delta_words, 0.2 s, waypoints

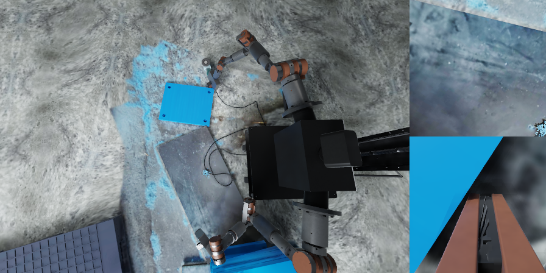R 63 1471 792, -22 97 -6, -43 -4 90, 0. L -14 1137 -378, -30 96 1, -59 -19 78, 72. Camera 1497, 0 98 21, 100 0 0

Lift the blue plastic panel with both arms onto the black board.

R right 1 near 3 tipnear 1 ccw 1 L right 0 tipaway 0 close 1
